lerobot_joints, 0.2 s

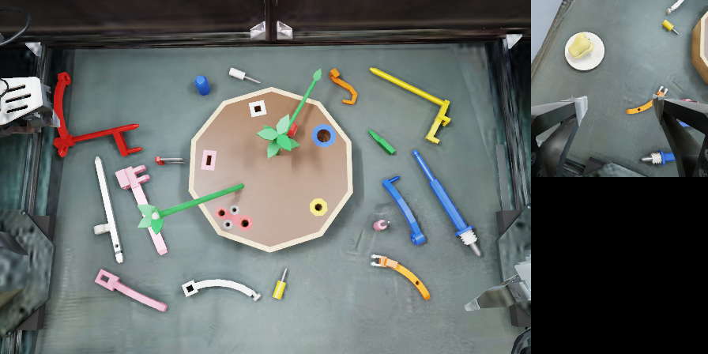R joints 15 -46 46 4 59 -8, -76 -245 217, -19 48 -86, 93 38 0, 62. L joints 76 -15 50 -9 44 -18, 239 380 74, 14 -17 -98, -15 97 -19, 30. Camera 2 5 718, 22 1 -98, -1 -100 -1
{"right_j1.pos": 14.7, "right_j2.pos": -46.5, "right_j3.pos": 45.8, "right_j4.pos": 4.4, "right_j5.pos": 58.6, "right_j6.pos": -7.7, "right_grip.pos": 98, "left_j1.pos": 76.2, "left_j2.pos": -15.2, "left_j3.pos": 50.5, "left_j4.pos": -9.3, "left_j5.pos": 44.5, "left_j6.pos": -18.2, "left_grip.pos": 47}

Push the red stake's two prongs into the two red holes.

{"right_j1.pos": 14.7, "right_j2.pos": -46.5, "right_j3.pos": 45.8, "right_j4.pos": 4.4, "right_j5.pos": 58.6, "right_j6.pos": -7.7, "right_grip.pos": 100, "left_j1.pos": 77.2, "left_j2.pos": -13.5, "left_j3.pos": 51.2, "left_j4.pos": -9.9, "left_j5.pos": 42.1, "left_j6.pos": -16.2, "left_grip.pos": 47}
